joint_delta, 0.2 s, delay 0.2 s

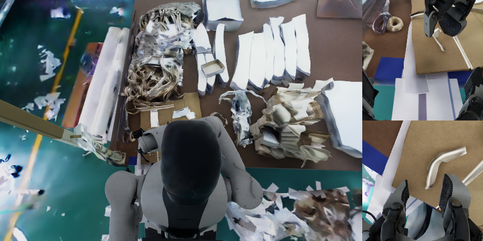R joints 22 -117 -28 -82 79 43 21, 205 231 53, -2 23 -97, 54 -82 -21, 45. L joints 171 -96 -96 -122 92 -9 49, 99 264 71, 99 0 -17, 0 -100 1, 121. Camera 22 9 1166, 33 2 -94, 3 -100 -1

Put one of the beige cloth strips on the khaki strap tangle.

R477504494500487503493499
